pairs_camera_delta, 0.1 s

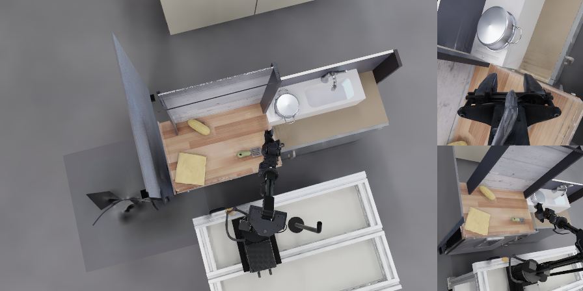R 196 -28 1452, 15 -51 85, 53 77 36, 45. Camera 1502, 0 -14 -99

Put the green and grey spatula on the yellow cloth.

position x=-36 y=+14 z=-3 rotation rx=-16.6 ry=-8.4 rz=+8.7 grip=-1
